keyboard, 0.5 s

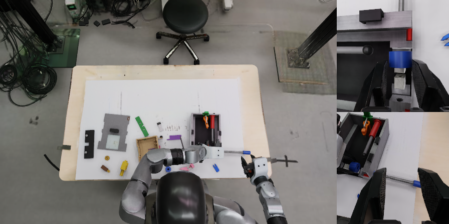R 321 942 114, -16 56 82, 98 0 19, 34. L 198 1061 159, 48 86 18, -3 22 -98, 25. Camera 1115, 1 95 31, 100 -1 0

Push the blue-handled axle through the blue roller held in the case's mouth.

L> d1 f6 l1 x25
